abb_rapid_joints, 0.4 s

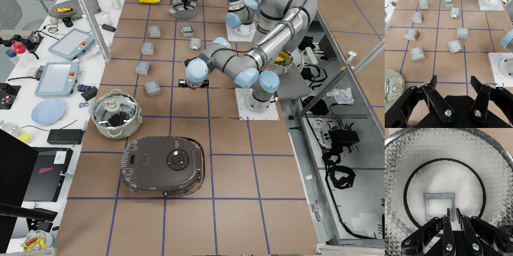R joints 45 -68 114 -137 -89 -75, 472 -653 22, 0 -1 -100, 49 -87 0, 22. L joints -47 -87 -105 -99 68 137, 426 452 256, 0 -50 -87, -100 -1 0, 88. Camera 469 1124 1033, -4 -48 -87, -100 0 5
T_ROB_R: MoveAbsJ [45.3,-68.1,114.0,-137.4,-88.9,-74.7], vmax, fine, tool0;
T_ROB_R: g_MoveTo 22.3;
T_ROB_L: MoveAbsJ [-47.1,-86.7,-105.0,-99.1,68.4,136.6], vmax, fine, tool0;
T_ROB_L: g_MoveTo 87.6;

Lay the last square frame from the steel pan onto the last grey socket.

T_ROB_R: MoveAbsJ [45.4,-67.9,113.9,-137.4,-88.9,-74.7], vmax, fine, tool0;
T_ROB_R: g_MoveTo 0.2;
